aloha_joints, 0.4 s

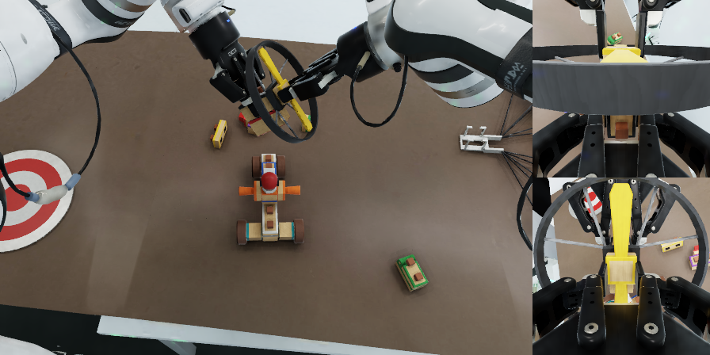R joints 65 -7 -34 -115 48 129 -55, 466 21 320, -2 75 -66, 89 -29 -36, 31. L joints -12 11 -11 -95 -43 86 85, 464 71 277, -48 -59 -65, -88 29 38, 32. Camera -7 8 859, 49 6 -87, 10 -99 -1
[-0.212, 0.191, -0.200, -1.660, -0.758, 1.509, 1.489, 0.36, 1.134, -0.121, -0.589, -2.011, 0.835, 2.249, -0.956, 0.35]

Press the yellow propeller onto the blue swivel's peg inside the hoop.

[-0.210, 0.179, -0.197, -1.683, -0.768, 1.520, 1.512, 0.00, 1.136, -0.125, -0.585, -2.018, 0.835, 2.257, -0.954, 0.01]
